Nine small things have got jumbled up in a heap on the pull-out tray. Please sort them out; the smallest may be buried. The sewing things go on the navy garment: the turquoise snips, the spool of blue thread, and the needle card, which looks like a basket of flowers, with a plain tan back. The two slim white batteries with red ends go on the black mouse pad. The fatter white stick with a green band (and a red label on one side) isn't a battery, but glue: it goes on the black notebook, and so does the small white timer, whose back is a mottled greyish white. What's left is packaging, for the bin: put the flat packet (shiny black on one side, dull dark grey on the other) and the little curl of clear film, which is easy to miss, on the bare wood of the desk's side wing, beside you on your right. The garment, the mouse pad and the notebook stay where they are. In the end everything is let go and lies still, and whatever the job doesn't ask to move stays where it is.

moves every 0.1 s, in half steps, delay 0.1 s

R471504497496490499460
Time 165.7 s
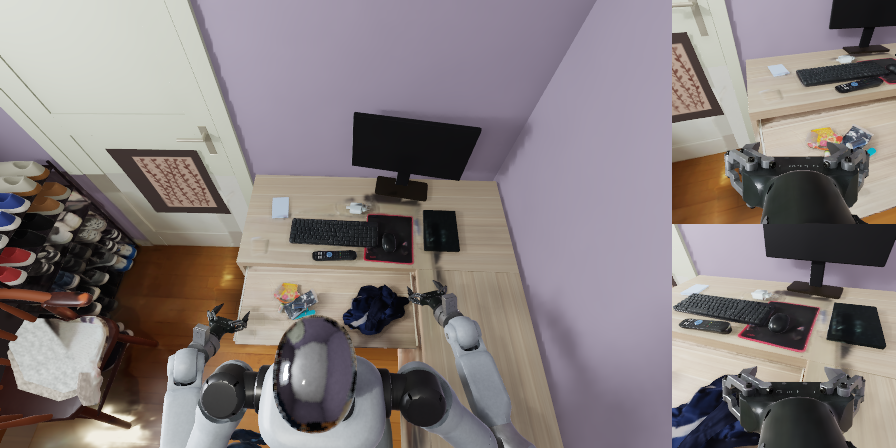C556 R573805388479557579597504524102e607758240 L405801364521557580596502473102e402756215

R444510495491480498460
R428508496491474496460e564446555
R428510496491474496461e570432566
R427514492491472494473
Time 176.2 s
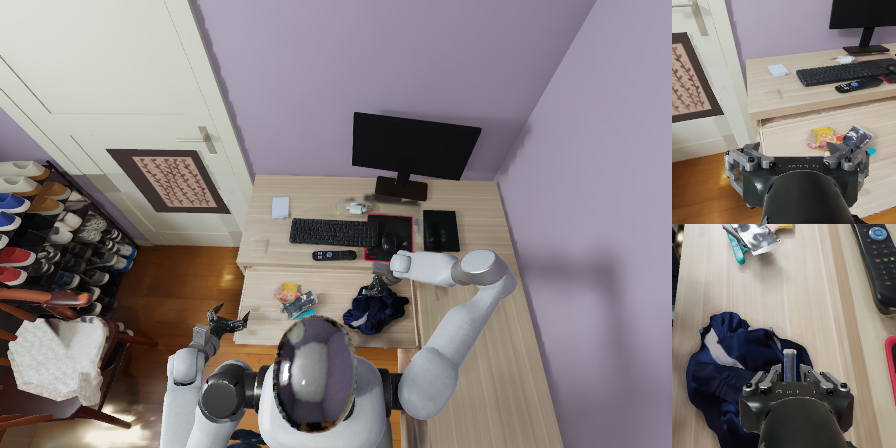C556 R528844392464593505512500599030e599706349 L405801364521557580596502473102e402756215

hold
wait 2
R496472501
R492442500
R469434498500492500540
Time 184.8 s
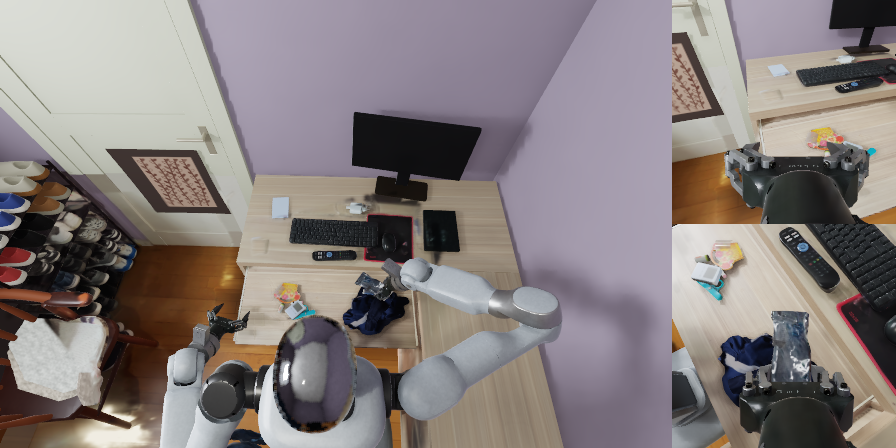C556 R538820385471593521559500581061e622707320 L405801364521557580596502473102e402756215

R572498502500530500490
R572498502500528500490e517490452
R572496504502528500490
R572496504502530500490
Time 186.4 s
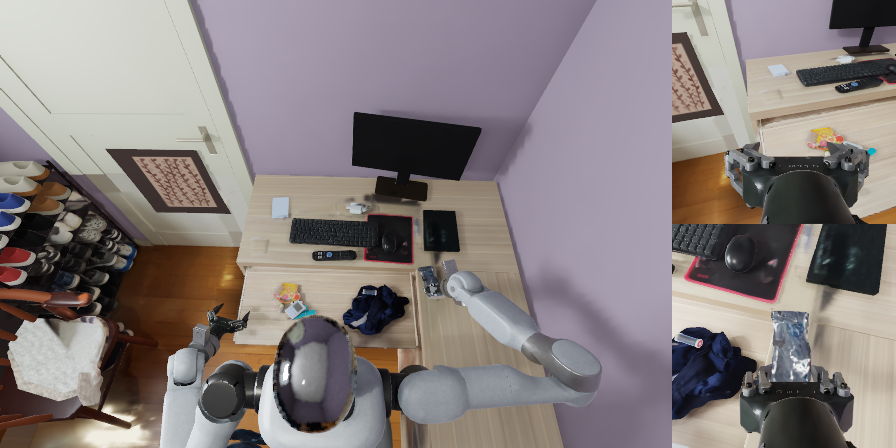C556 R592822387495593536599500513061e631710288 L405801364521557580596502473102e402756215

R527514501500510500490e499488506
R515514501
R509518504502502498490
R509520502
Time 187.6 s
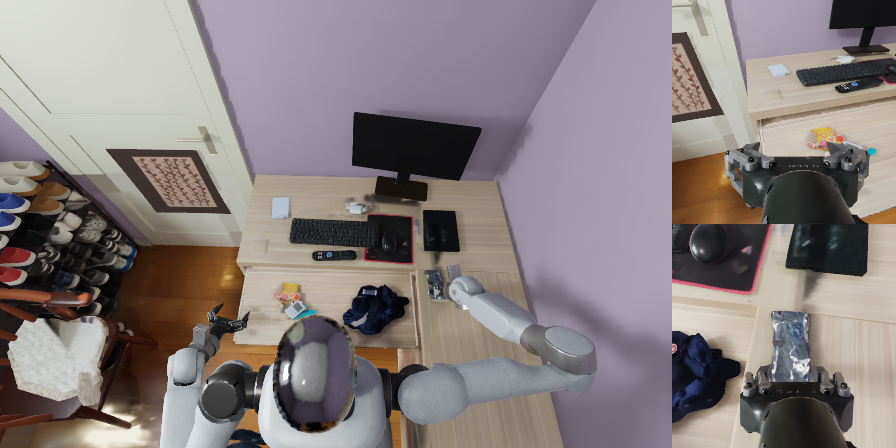C556 R596830387497593537600500508071e629705295 L405801364521557580596502473102e402756215

hold
hold
hold
hold
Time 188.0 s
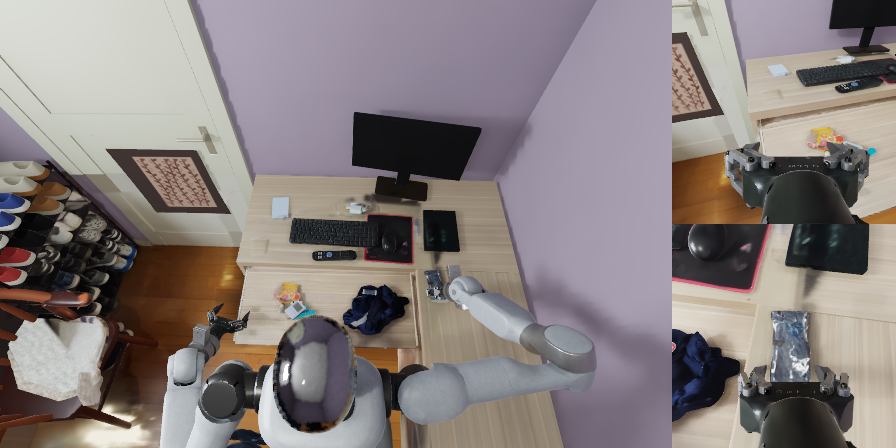C556 R596830387498593536600500508075e630706294 L405801364521557580596502473102e402756215

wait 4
R496472501
R492444500
R462438505505488503490
R442448505505476503490
R429470500502470502493
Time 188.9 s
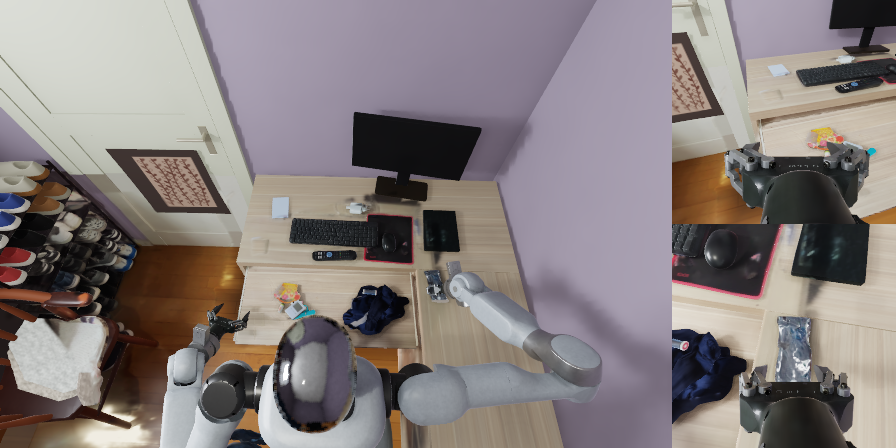C556 R593822387496593535599499513070e630706290 L405801364521557580596502473102e402756215

R425484500502470502500e491462536
R422496495500468500500e486452554
R427502494500468498500
R425506492500468500500
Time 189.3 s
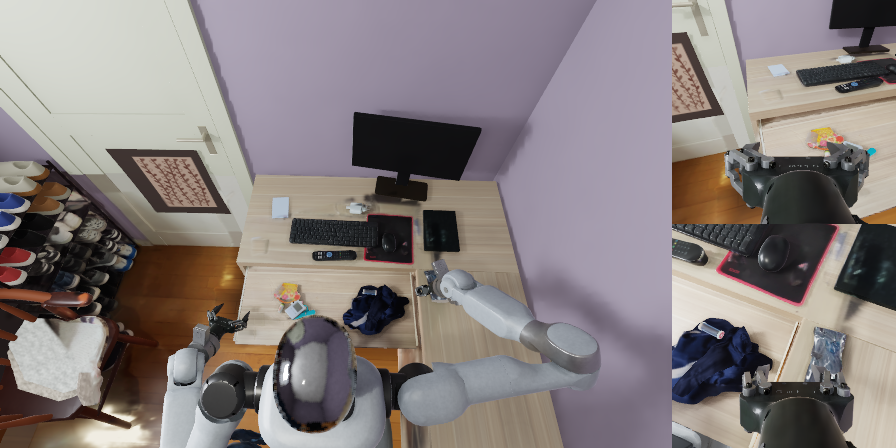C556 R577819386487593534593499537066e628699298 L405801364521557580596502473102e402756215

R425508490498468500500
R423506493500468500500e467454574
R424506494500468500500e464454576
R429508489498468500500
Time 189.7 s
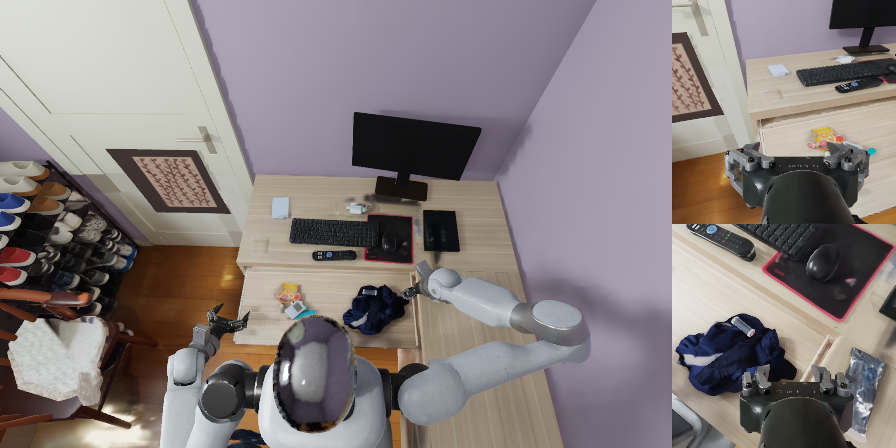C556 R563821385480593531584500554066e624693309 L405801364521557580596502473102e402756215

R427508492500468500500
R426508494500468500500
R423506493500468500500e456478568
R426508494500468500500e454480566
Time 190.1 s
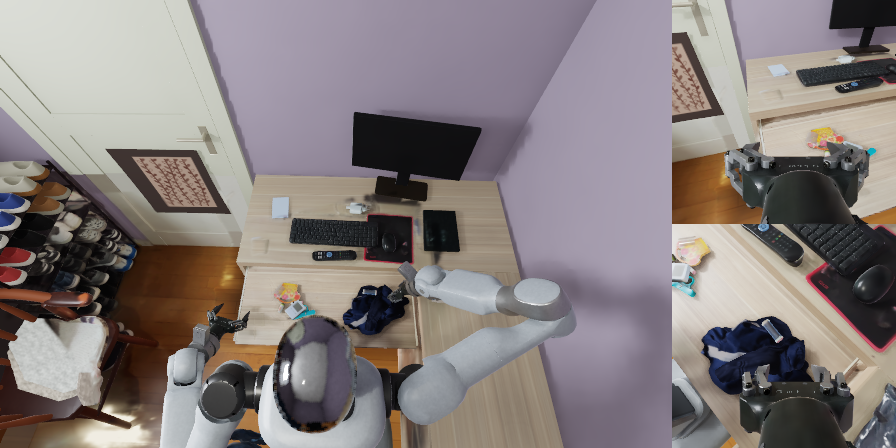C556 R548822384474593526570500572066e617689322 L405801364521557580596502473102e402756215

R427508494500468500500
R427508494500470500500
R426506494500468500500
R426506494500468500500
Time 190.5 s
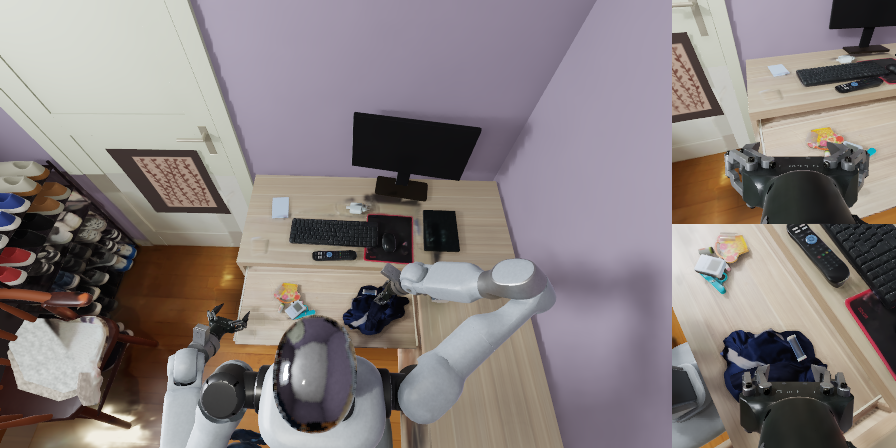C556 R534824382469593519552500585066e607687334 L405801364521557580596502473102e402756215

R428506498500470500500
R426506496500468502500
R426506496500468502500
R428508496500470500500
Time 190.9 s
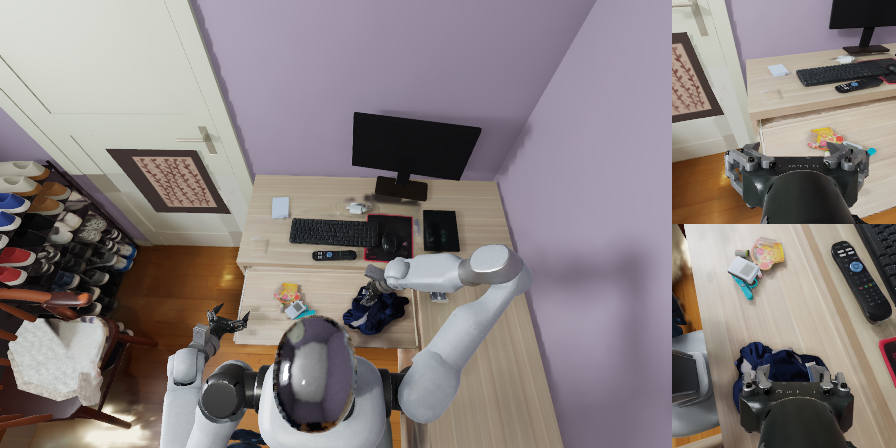C556 R519825381465593511531500595066e597687345 L405801364521557580596502473102e402756215

R426508496502470500500
R426506496500468500500
R426506494500468500500
R427506500502470502500e452522534
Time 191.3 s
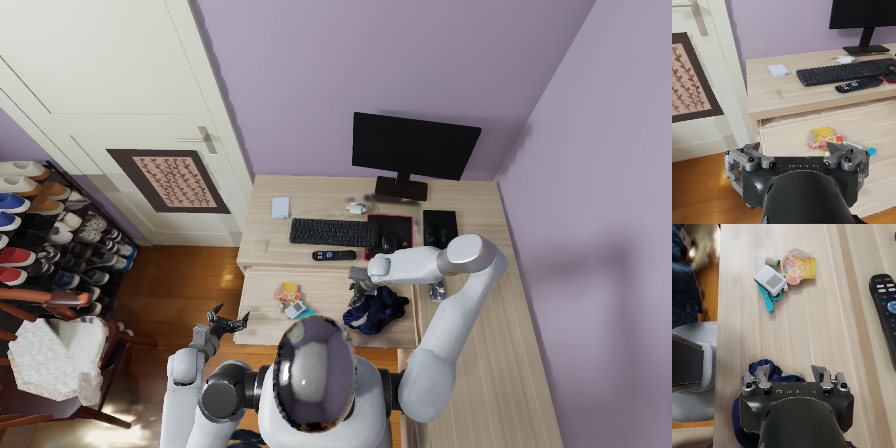C556 R503827380464593503507500600066e584689355 L405801364521557580596502473102e402756215

R426506496500468502500e455528531
R426508496500470500500
R424506498500470500500
R426506496500468500500
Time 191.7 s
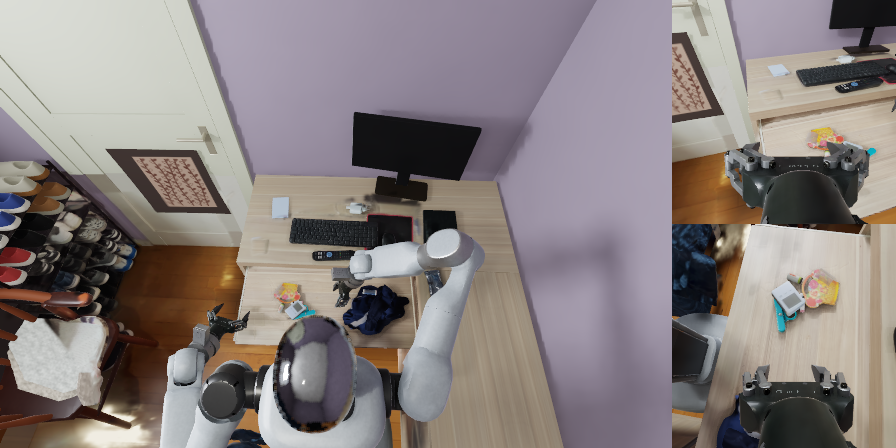C556 R490828379464593495487500599066e574693361 L405801364521557580596502473102e402756215

R427506500502468500500e456540523
R426506498500470502500e463550521
R422506495498472502500
R424506498500470502500
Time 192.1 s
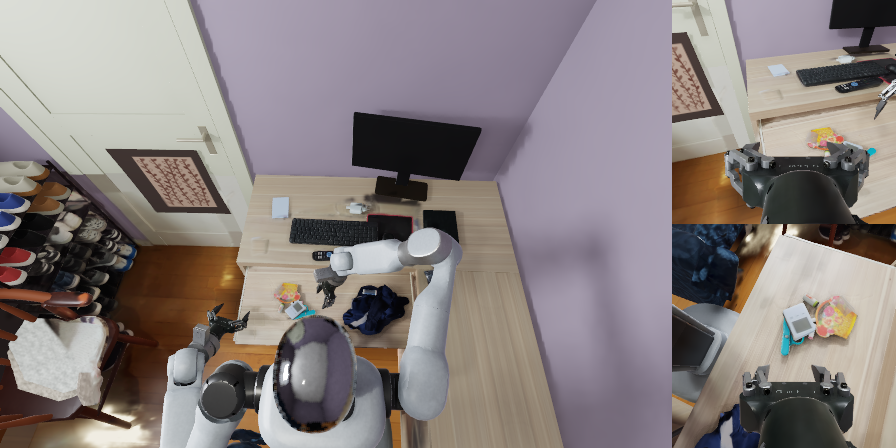C556 R475830377466593487465500594066e564699365 L405801364521557580596502473102e402756215

R424506498502470502500e450550516
R458506502502484500500e489554508
R458506496498488502500
R459508498498482500500
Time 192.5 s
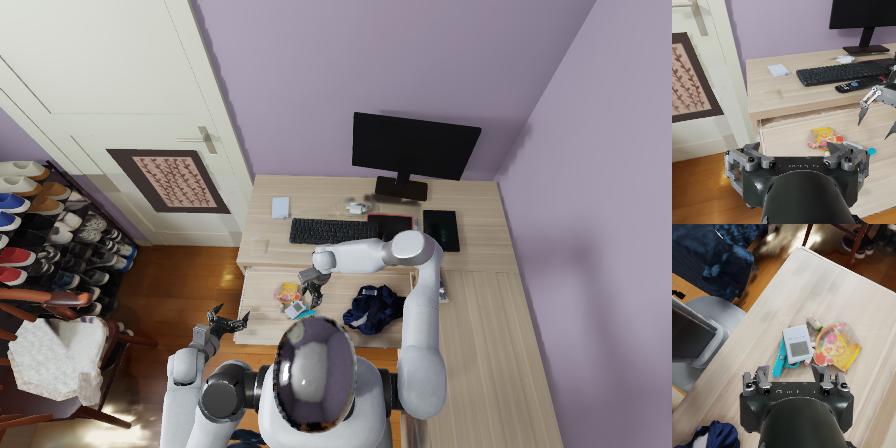C556 R463832377469593482449500586066e554708368 L405801364521557580596502473102e402756215

R455508499500482500500e471544506
R472504501502488500500e496548503
R479508496
R484512499498496502500
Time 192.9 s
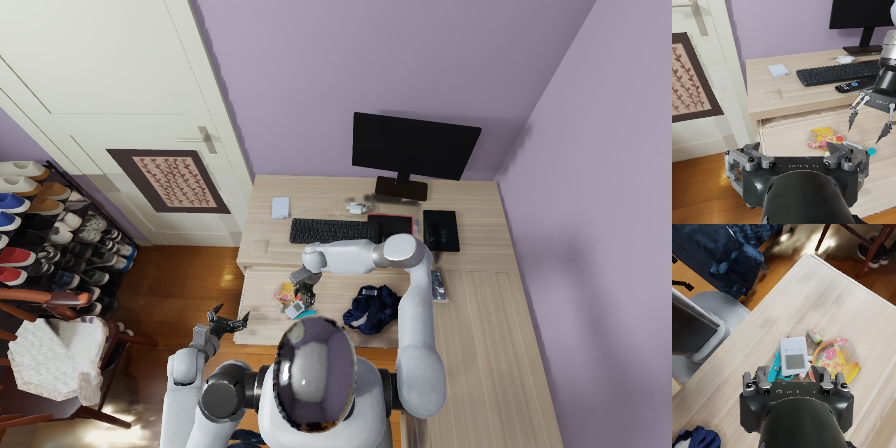C556 R457833376471593479441500581066e550714369 L405801364521557580596502473102e402756215

R485514499
R487512498500496500500e502540498
R489510498e507546497
R485508495498498502500
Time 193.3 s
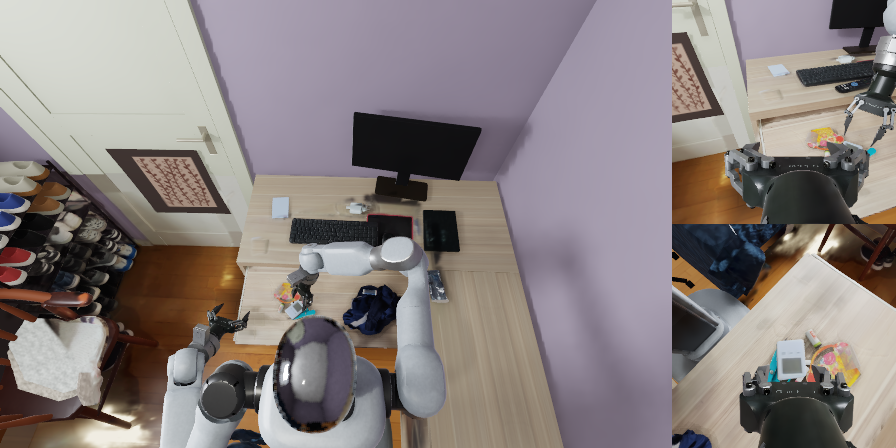C556 R454836375471593478438500579066e548720369 L405801364521557580596502473102e402756215

R490508500
R490506500500496500500
R496504499e502526498
Re507524497
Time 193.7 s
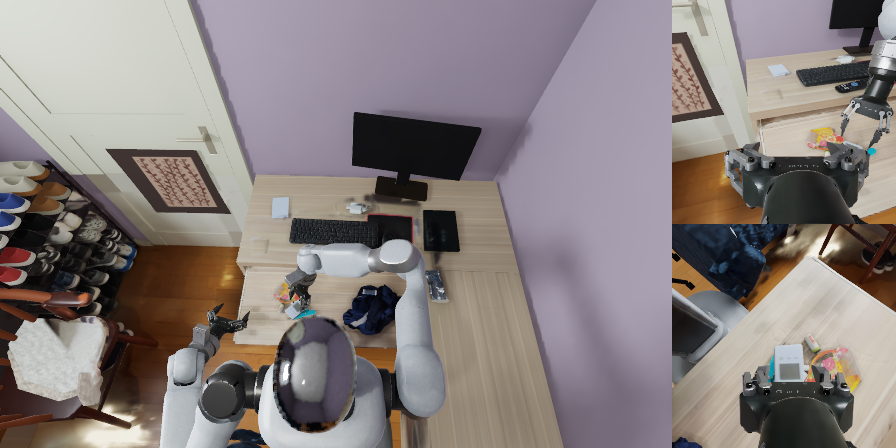C556 R452837376472593478436499577066e548723369 L405801364521557580596502473102e402756215

hold
hold
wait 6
R495518495500498500500
R490536490500496500500
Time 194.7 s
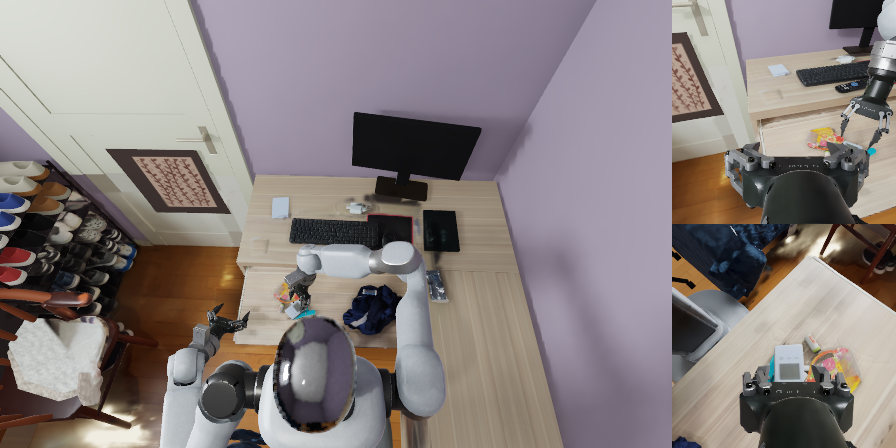C556 R452838376471593477437499577066e548727368 L405801364521557580596502473102e402756215

R487542484
R489538486500496498500e494554489
R492530491e500554490
R488520488
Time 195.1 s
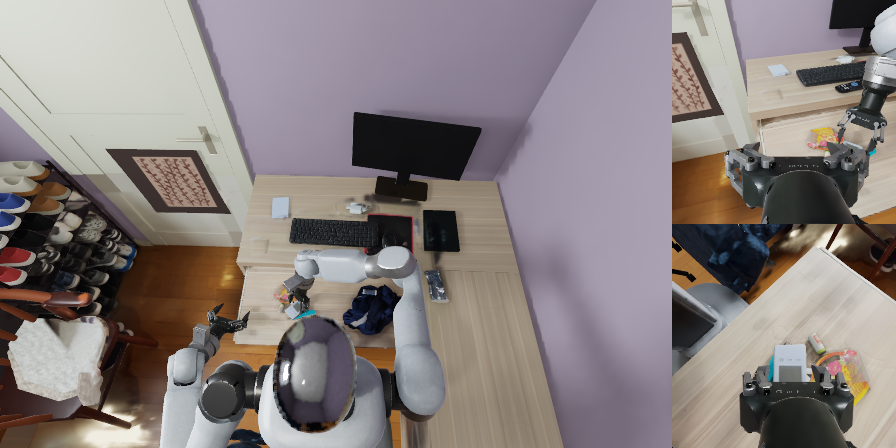C556 R450846373473593477434500575066e546733367 L405801364521557580596502473102e402756215

R493514495
R493512495
R495504493498500502486
R497500494500500502486
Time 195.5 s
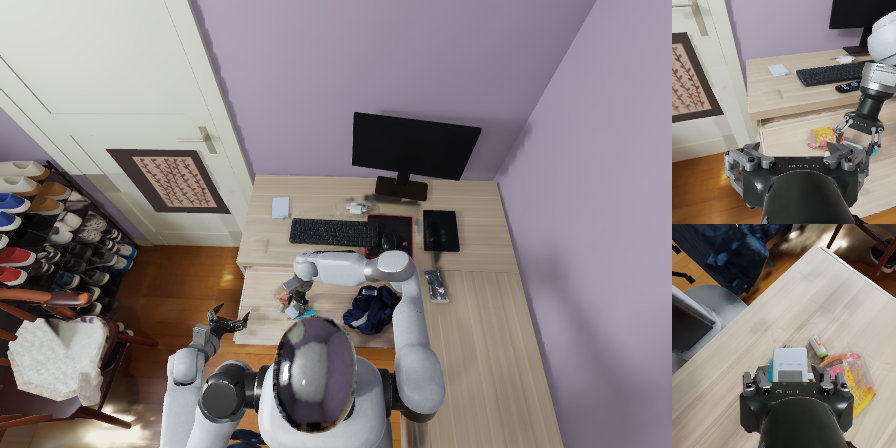C556 R449847373473593477435500576064e546738366 L405801364521557580596502473102e402756215

R500502498500500500460e507518495
R500504498500500500460e505518495
R500504498498502500460
R502504498500502500460
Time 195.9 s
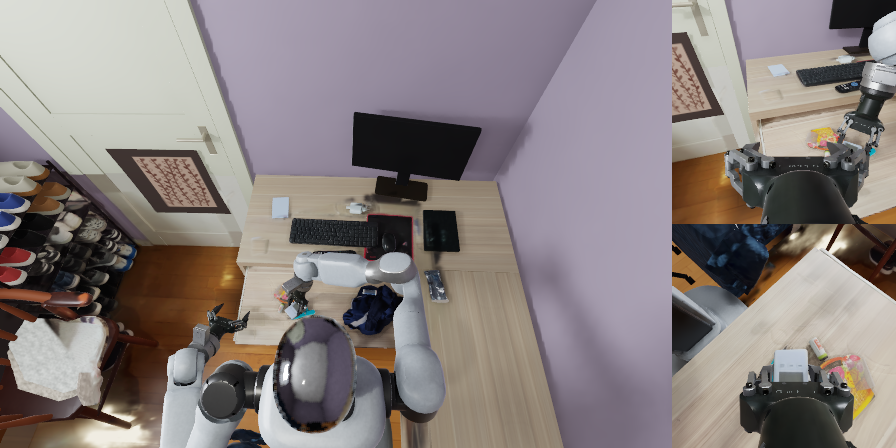C556 R449847373472593477435499576054e547740366 L405801364521557580596502473102e402756215

R500504498500500500460
R502488498
R502472498
R500446498
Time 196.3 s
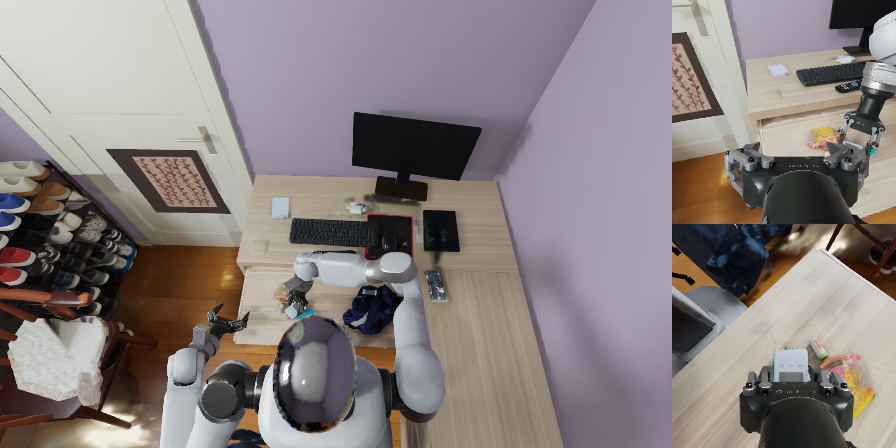C556 R449846373472593477435500576054e548739366 L405801364521557580596502473102e402756215

R496430499e521488502
R496452501e516500499
R493482497
R499500494
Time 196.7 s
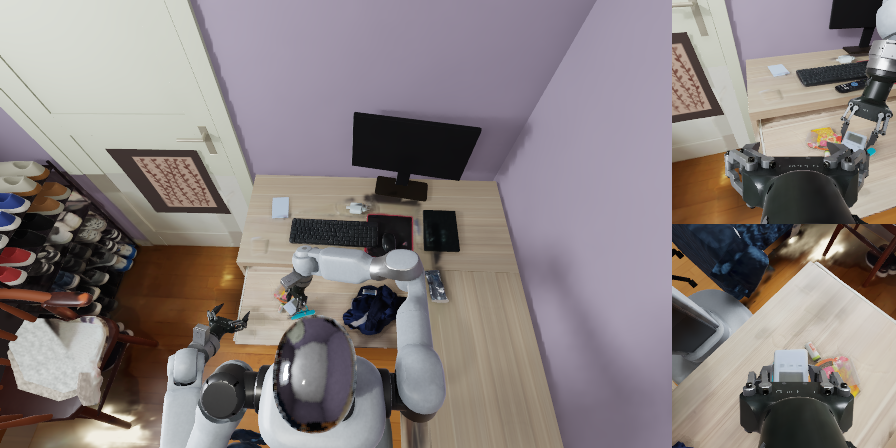C556 R449836373472593477435499576054e551736366 L405801364521557580596502473102e402756215

hold
hold
hold
hold
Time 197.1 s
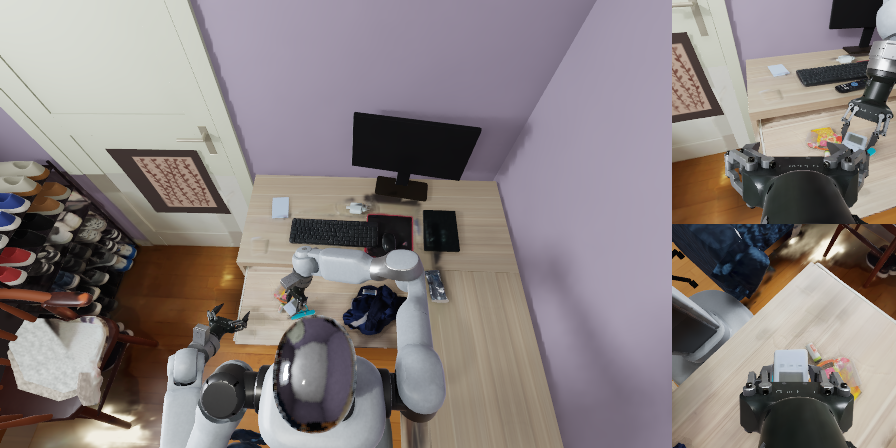C556 R449836373472593477435500576054e552736366 L405801364521557580596502473102e402756215

hold
R520480510500508500490
R541462523500516500490
R554446534500522500490
R556442534500526500490
R553448532502524502490
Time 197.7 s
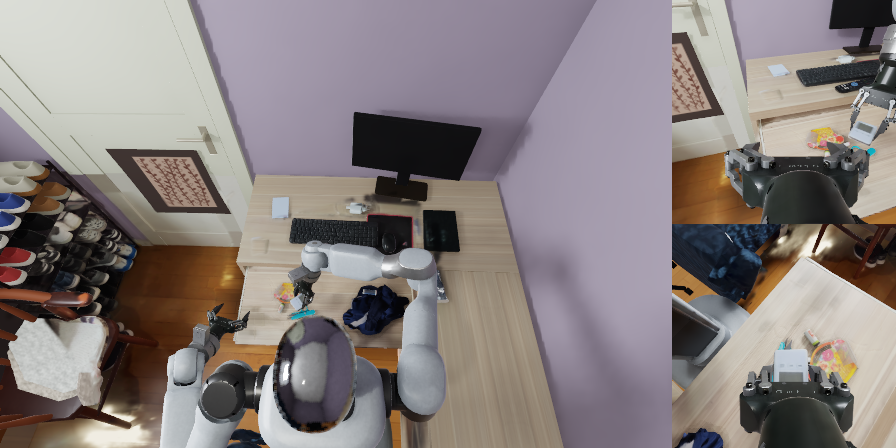C556 R458829377470593480445501584054e561733365 L405801364521557580596502473102e402756215

R552456529502522502490
R552464527500522500490
R555468530500522500490
R557474534500520502490
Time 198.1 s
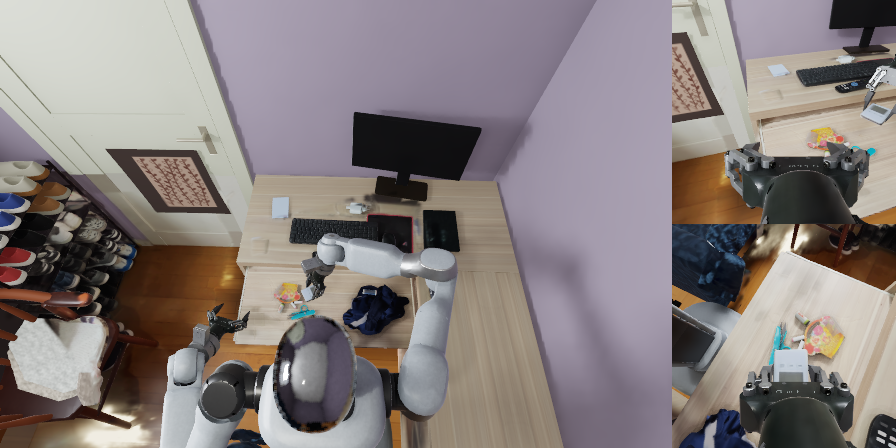C556 R470820384467593486462500592054e576729362 L405801364521557580596502473102e402756215

R557478534500520502490
R559484533500522500490
R559486533502522500490
R562492535502522500490e546476477
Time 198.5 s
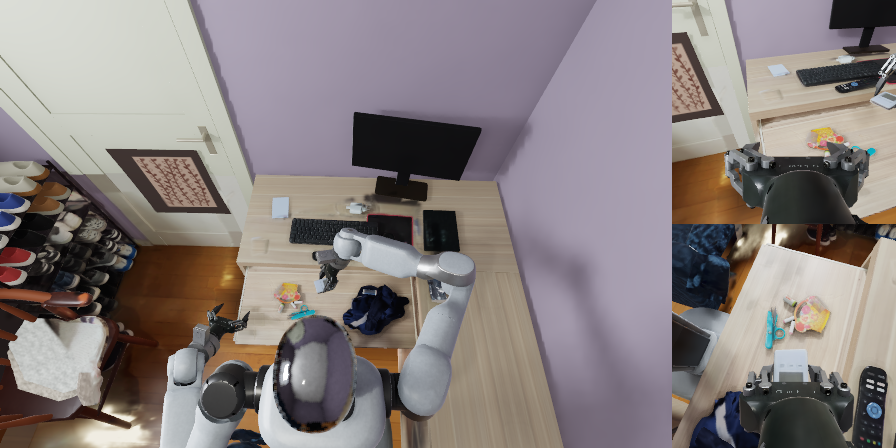C556 R481817390465593491474500597054e585728358 L405801364521557580596502473102e402756215

R562494535500522502490e542472477
R566496536500522500490
R564498534500522500490
R562498535500522500490
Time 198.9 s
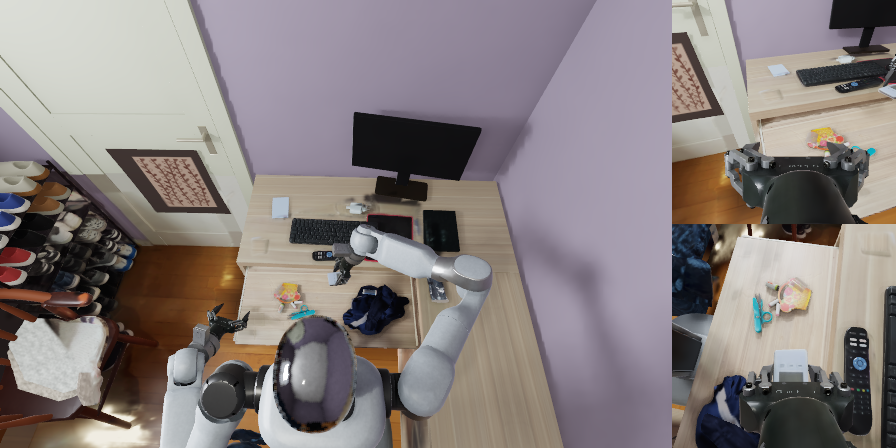C556 R494817397464593496490500600054e594724353 L405801364521557580596502473102e402756215

R562498535500522500490
R564498536500524500490e530476478
R564498536500524500490e529472480
R569498540502522498490
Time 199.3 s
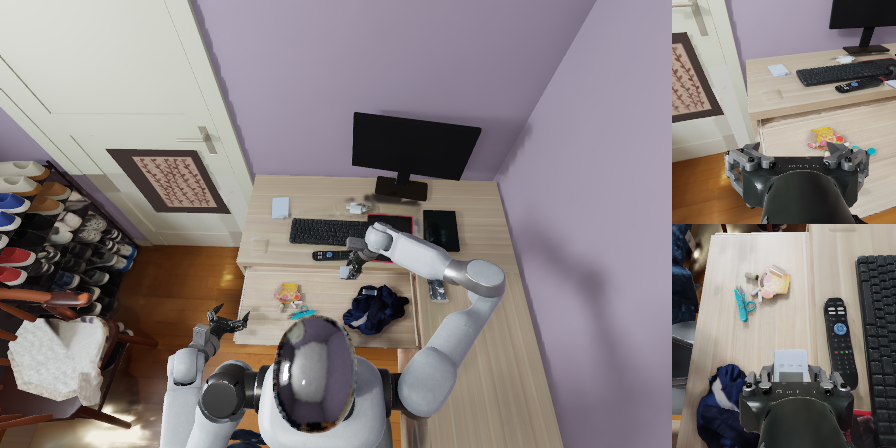C556 R508816404463593503508500600054e601722347 L405801364521557580596502473102e402756215

R566498536502522500490
R564498536502522500490
R564498536500524500490e519478482
R564498536500524500490e515474485
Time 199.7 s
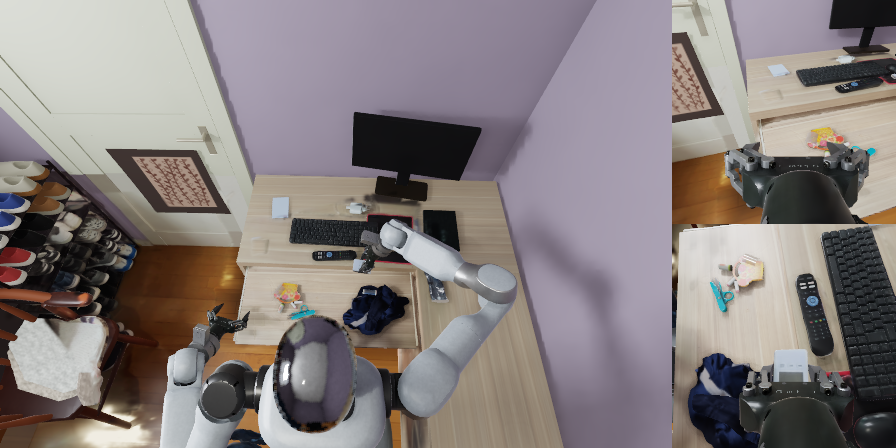C556 R520816411464593508524501597054e606720342 L405801364521557580596502473102e402756215

R571496539502522498490
R568498538500522500490
R566498538500524500490
R566498538500524500490e510480490
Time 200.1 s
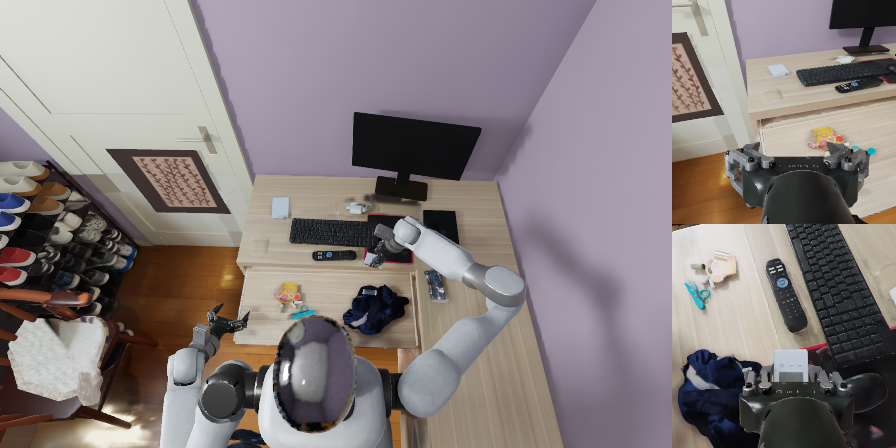C556 R532816417466593513537500593054e609717340 L405801364521557580596502473102e402756215

R564498536500522500490e507476493
R571496539502522498490
R569496540502524500490
R568498538502524500490
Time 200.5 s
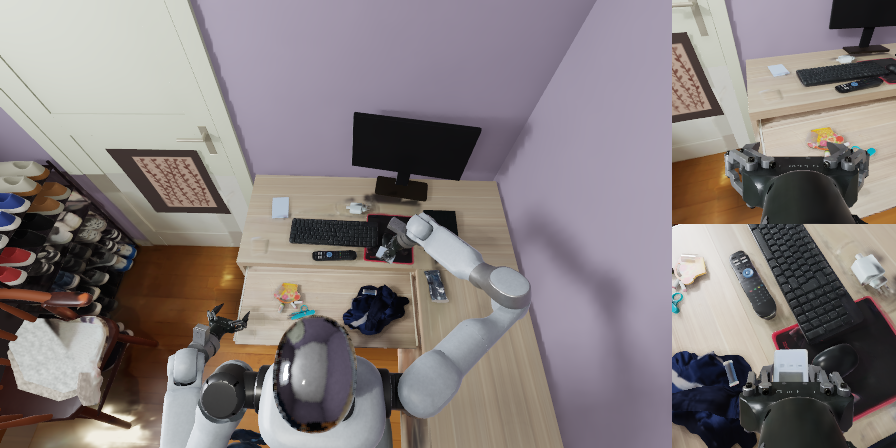C556 R546815425469593519553500585054e611715337 L405801364521557580596502473102e402756215

R566500536500524500490e502480498
R566498536500524500490e496474503
R571496541502522498490
R567496540502522498490
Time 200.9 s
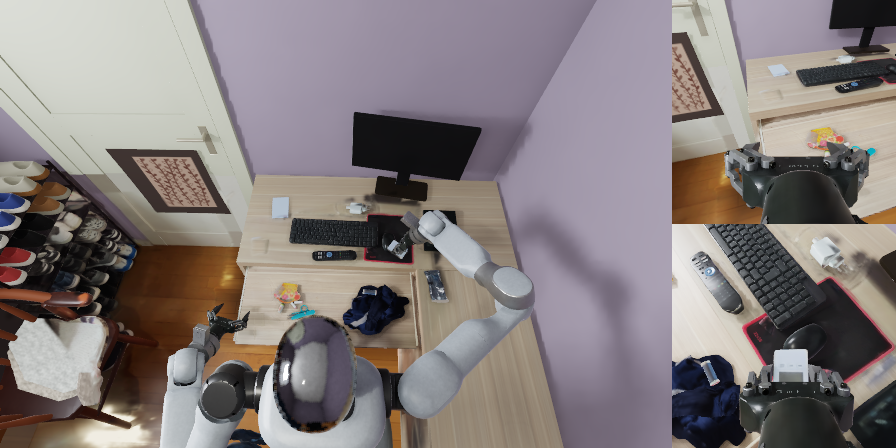C556 R559815432472593524566500575054e612713336 L405801364521557580596502473102e402756215

R568498538500522498490
R568498536500522500490e493486507
R568498536500524500490e492482510
R570496537502522498490
